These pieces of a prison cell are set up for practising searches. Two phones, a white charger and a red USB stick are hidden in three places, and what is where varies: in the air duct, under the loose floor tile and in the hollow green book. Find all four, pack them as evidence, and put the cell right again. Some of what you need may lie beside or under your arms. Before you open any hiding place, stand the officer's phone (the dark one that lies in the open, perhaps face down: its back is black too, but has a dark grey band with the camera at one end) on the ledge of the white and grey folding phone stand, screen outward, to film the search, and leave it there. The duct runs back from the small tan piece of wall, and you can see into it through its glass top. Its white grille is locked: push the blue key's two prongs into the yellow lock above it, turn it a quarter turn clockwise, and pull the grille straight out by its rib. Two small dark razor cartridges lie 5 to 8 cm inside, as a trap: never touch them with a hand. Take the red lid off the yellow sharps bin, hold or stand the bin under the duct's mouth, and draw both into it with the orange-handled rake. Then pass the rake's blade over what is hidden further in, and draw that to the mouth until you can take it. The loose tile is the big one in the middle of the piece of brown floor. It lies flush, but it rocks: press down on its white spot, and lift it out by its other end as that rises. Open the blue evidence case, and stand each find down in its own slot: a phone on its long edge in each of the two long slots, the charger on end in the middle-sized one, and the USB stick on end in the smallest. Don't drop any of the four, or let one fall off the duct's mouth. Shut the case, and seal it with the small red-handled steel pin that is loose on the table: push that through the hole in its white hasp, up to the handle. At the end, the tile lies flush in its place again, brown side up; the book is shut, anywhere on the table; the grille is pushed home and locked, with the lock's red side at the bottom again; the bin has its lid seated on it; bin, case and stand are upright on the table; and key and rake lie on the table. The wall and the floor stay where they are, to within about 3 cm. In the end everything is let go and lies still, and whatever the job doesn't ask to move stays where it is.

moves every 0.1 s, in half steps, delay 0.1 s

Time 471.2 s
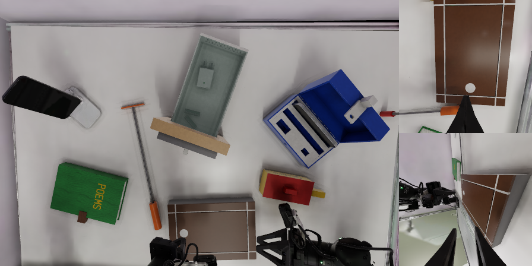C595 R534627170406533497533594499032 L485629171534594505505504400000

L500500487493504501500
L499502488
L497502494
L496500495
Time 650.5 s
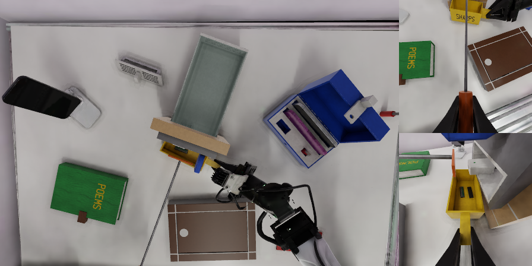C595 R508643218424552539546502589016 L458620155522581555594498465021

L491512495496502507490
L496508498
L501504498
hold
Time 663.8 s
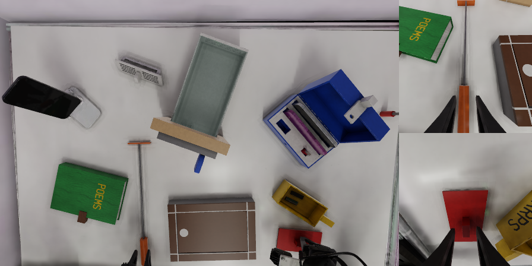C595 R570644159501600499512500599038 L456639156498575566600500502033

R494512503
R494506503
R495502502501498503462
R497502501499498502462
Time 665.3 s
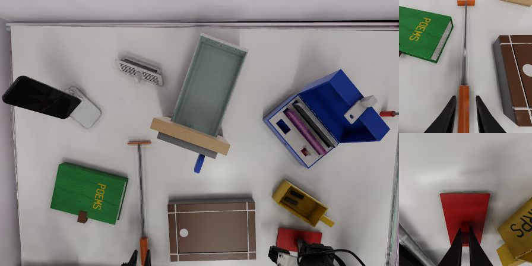C595 R570645159501600499511501599012 L456639156498575566600500502033

R525368500501534503490
R521356542503552504490
R518370575499564502490
R508412601492564498490
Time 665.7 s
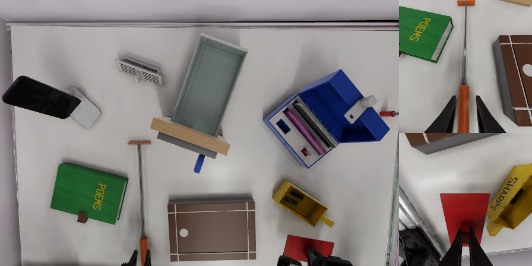C595 R570627166498600504527496596012 L456639156498575566600500502033

R499446610490558497490
R493472600490546497490
R488480593494538499490
R490492571497528501490
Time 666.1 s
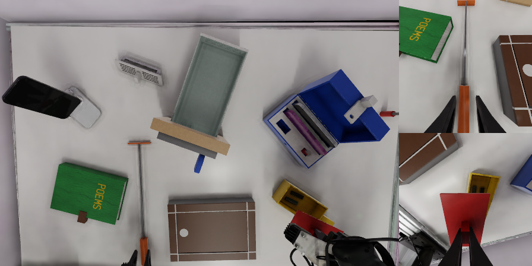C595 R568623183500600500547500588012 L456639156498575566600500502033

R494504555499524502490
R502510530499518502490
R504510522503514504490
R502498522506510505490
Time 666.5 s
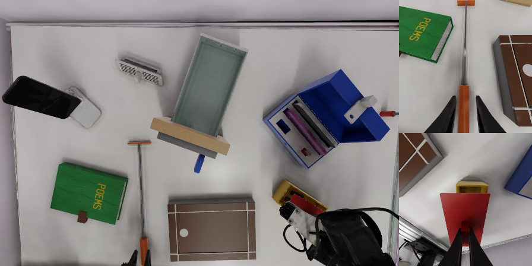C595 R566627188502600497553502585012 L456639156498575566600500502033

R504492518506510505490
R505492512504508505490
R507492508503508504490
R508492506503508504490
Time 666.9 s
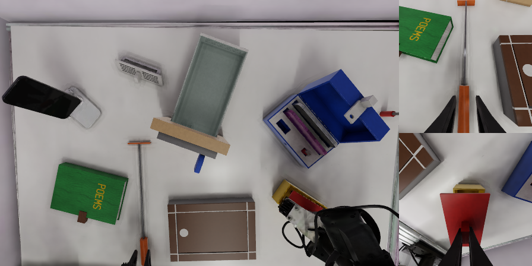C595 R566627189501600499553500585012 L456639156498575566600500502033

R508492506501508503490
R507492504501508503490
R505492503
R502492501
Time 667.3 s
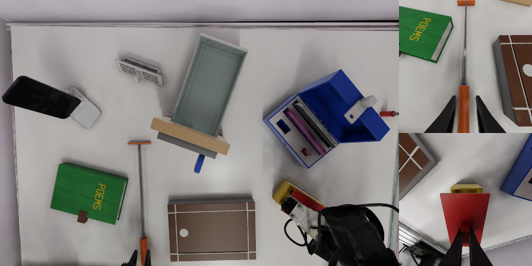C595 R567627190500600499556501583012 L456639156498575566600500502033

R500492500
R498492499
R500492500
R500492500
R500492500
R500492500
R500492500
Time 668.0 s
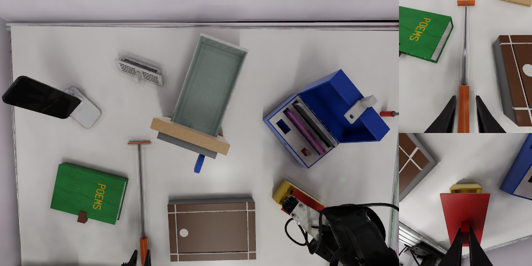C595 R567627190500600499556501583012 L456639156498575566600500502033

R500494500
hold
hold
hold
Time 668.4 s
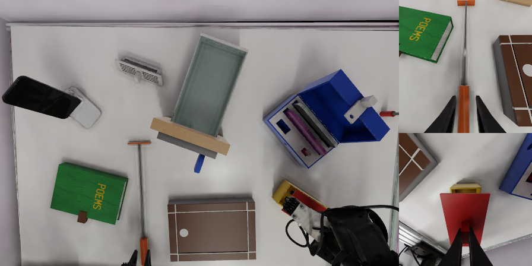C595 R567626190499600500556501583012 L456639156498575566600500502033

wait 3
R498512504
R498522504
R498528504
R499528502
R500534500
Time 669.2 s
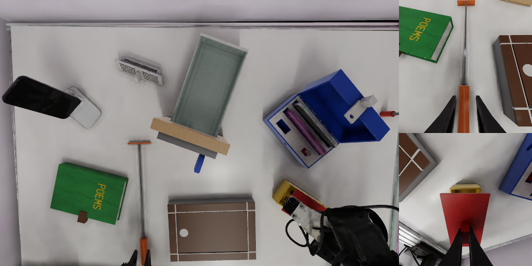C595 R567627190499600500556500583012 L456639156498575566600500502033

R501536498
R503540499
R503542499
R503544499
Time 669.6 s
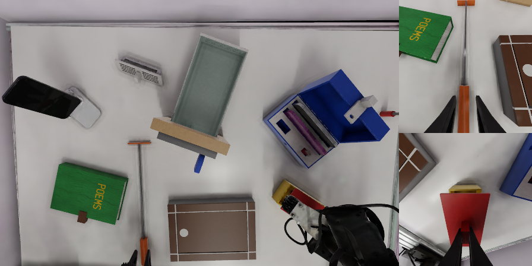C595 R567628190499600501556500583012 L456639156498575566600500502033

R503540499
R503536499
R503532499
R504530497
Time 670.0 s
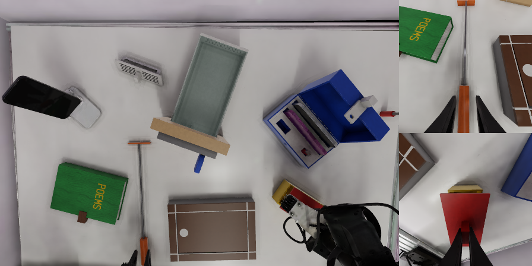C595 R567630190498600501556500583012 L456639156498575566600500502033

R505532496
R503532495
R505528496
R501520498
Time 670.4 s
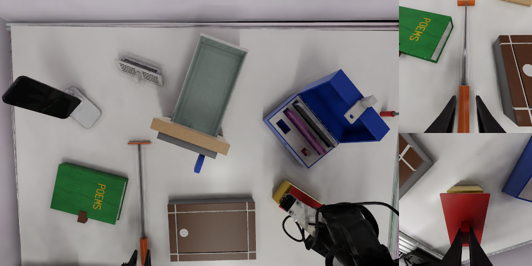C595 R567632190499600500556500583012 L456639156498575566600500502033

R500510500
hold
hold
hold
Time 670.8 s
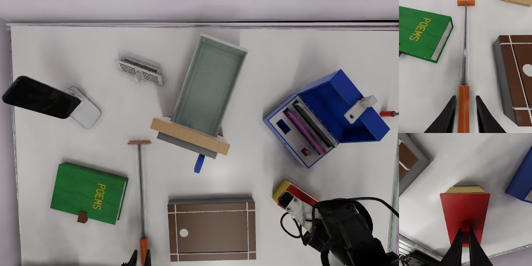C595 R567633190499600500556500583012 L456639156498575566600500502033

hold
R504488497501498498490
R504478497
R504478497
R504480497
R503486499
R502492501
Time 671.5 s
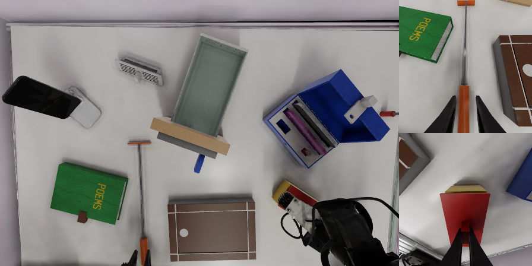C595 R567633190500600499556501583012 L456639156498575566600500502033

R502496501
R502500501
hold
hold
R500496504
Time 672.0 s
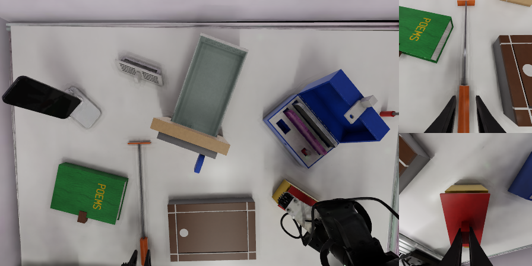C595 R567634189500600499556501583012 L456639156498575566600500502033

R500496504
R501496503
R501496503
R502496501
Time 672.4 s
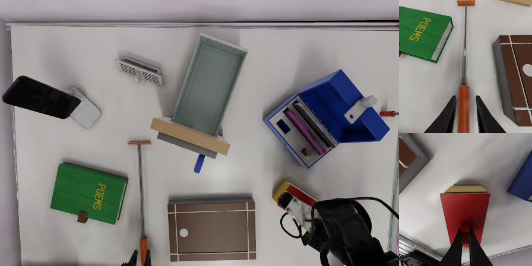C595 R567634190500600500556501583012 L456639156498575566600500502033

R502494501
R499494502
R499494502
R499494502
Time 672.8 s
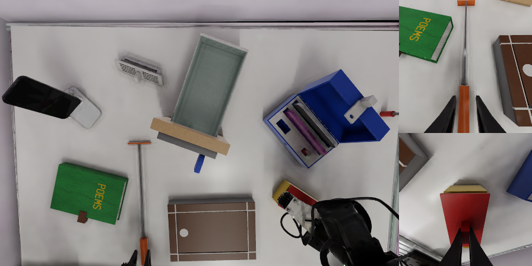C595 R568634190500600500556500583012 L456639156498575566600500502033

R499494502
R499496502
R497500501
R499504502
R499510502
R498514504
R497514501
R499510502
R500510500
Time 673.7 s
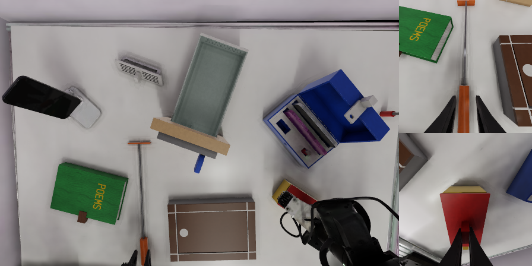C595 R567635190500600501556499583012 L456639156498575566600500502033

R501510498
R501510498
R501508498
R500506500
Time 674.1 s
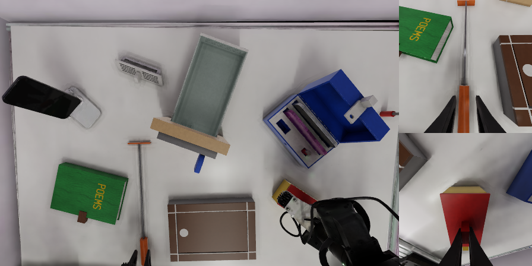C595 R567635190500600501556499583012 L456639156498575566600500502033

R498506499
R498506499
R501506498
R501506498
R501504498
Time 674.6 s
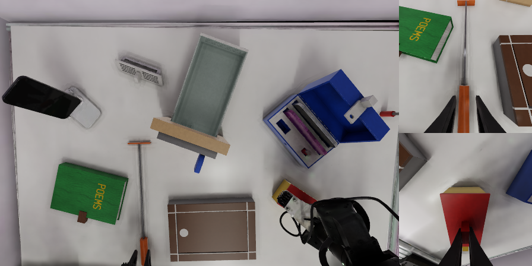C595 R567636190500600501556499583012 L456639156498575566600500502033

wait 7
R500502500501500498525 L510472512505504498500
R500502500501500498525 L520444522510510498500
R500502500500500500523 L538420565518518496506
L556398608526524493506
R500476500 L563408648531528493506
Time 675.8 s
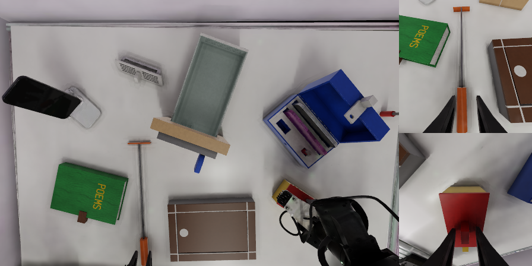C595 R567636190500600501556499583036 L458634161501573568600501497038

R500452500 L571424668533532492500
R500442500 L580438672535536493505
R499432502 L588448672533540492500
R498446499 L597454670532542490505
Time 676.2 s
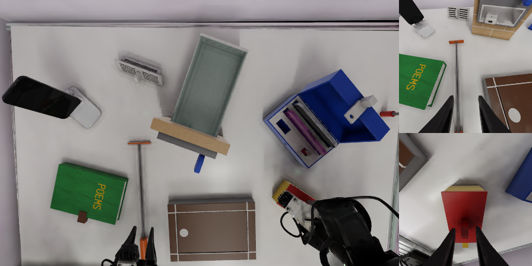C595 R567633191500600500556500583036 L462628185506564577599503489043

R501458494 L598450671532544485500
R500466496 L596440658532542483500
R501466498 L592434647532540483500
R499466502505500503500 L584438620529534483500
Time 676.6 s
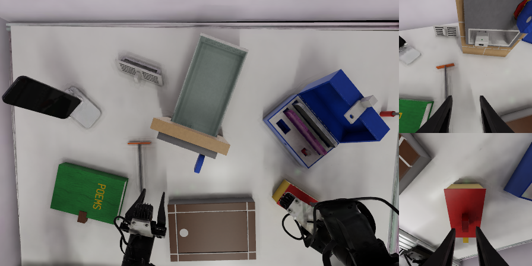C595 R568631190501600498556501583036 L470628208516557580597504477046

R498466504507500504500 L575448602525530486500
R498470504507500504500 L560462576518522487500
R498480504 L548470559515518488500
R500494500 L535468541511512488500
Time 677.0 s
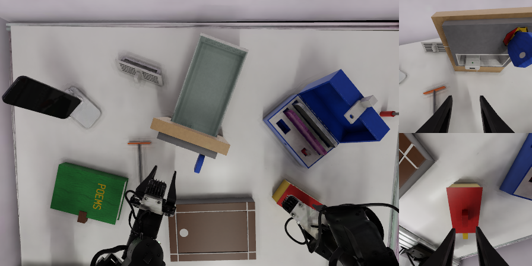C595 R568627190500600502556499583036 L476627219524553582595505469046

L528464528511510488500
R500506500 L524462524511508488500
R500506500 L522462523511508488500
R498506499 L522462523509508487500
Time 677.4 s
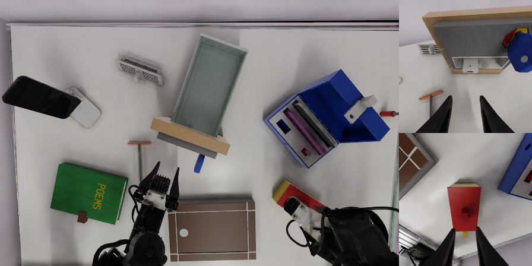C595 R568626190500600502556499583036 L477628220525552582594505468046

R498506499 L520462522509506487500
R500506500 L517466520508506489500
R500506500 L511476513506504492500
R500506500 L507490504
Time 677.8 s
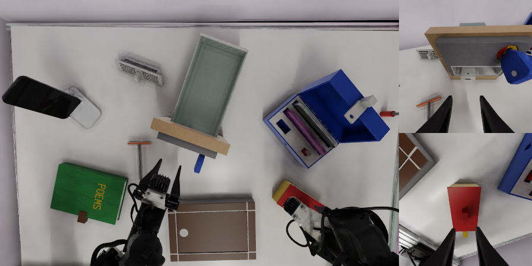C595 R568626190500600502556499583036 L479623223530548583594501465046

R498506499 L504498500
R500506500
R500506500
R500506500
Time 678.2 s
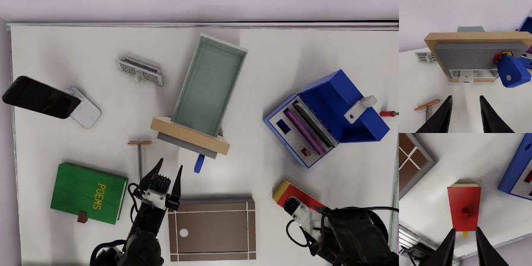C595 R568627190500600502556499583036 L480623223531547583593501464046

R500504500
hold
hold
hold
